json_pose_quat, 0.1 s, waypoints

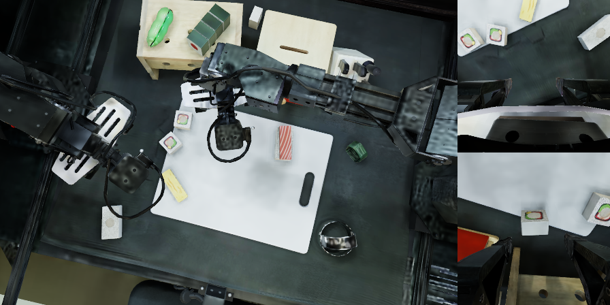R 83 69 71, 1 2 -100, -33 94 1, 61. L -62 258 122, -1 1 -100, -91 42 1, 63. Camera -106 13 721, 13 3 -99, 21 -98 0
{"right": {"position": [0.083, 0.069, 0.071], "rotation": [0.006, -0.168, 0.986, 0.008], "gripper": 0.061}, "left": {"position": [-0.062, 0.258, 0.122], "rotation": [0.000, -0.538, 0.843, 0.006], "gripper": 0.063}}

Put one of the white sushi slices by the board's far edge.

{"right": {"position": [0.084, 0.067, 0.037], "rotation": [0.005, -0.169, 0.986, -0.002], "gripper": 0.062}, "left": {"position": [-0.062, 0.259, 0.122], "rotation": [-0.001, -0.538, 0.843, 0.006]}}
